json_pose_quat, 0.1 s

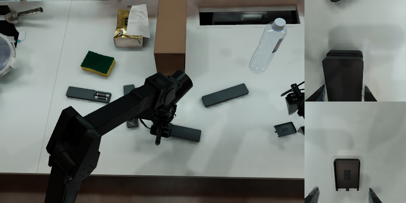R 318 -360 58, -2 0 -100, -97 -26 2, 53. L 310 25 30, -2 1 -100, 98 -20 -2, 37. Camera -1 4 864, 43 7 -90, 3 -100 -6
{"right": {"position": [0.318, -0.360, 0.058], "rotation": [0.006, 0.793, -0.610, -0.009], "gripper": 0.053}, "left": {"position": [0.310, 0.025, 0.030], "rotation": [0.007, -0.774, -0.633, 0.004], "gripper": 0.037}}

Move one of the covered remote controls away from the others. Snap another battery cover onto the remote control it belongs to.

{"right": {"rotation": [0.006, 0.793, -0.610, -0.010], "gripper": 0.054}, "left": {"position": [0.310, 0.025, 0.027], "rotation": [0.008, -0.773, -0.635, 0.004], "gripper": 0.026}}
